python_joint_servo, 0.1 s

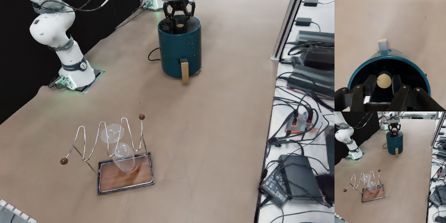R joints 15 4 10 -113 -1 117 97, 520 239 272, 0 0 -100, -94 -33 0, 33. Camera 888 -607 724, -34 57 -75, 91 41 -10
arm.servo_j([0.256, 0.062, 0.179, -1.976, -0.018, 2.046, 1.695])
arm.gripper.move(0.033)

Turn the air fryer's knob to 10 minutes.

arm.servo_j([0.258, 0.060, 0.177, -1.979, -0.018, 2.050, 1.695])
arm.gripper.move(0.005)
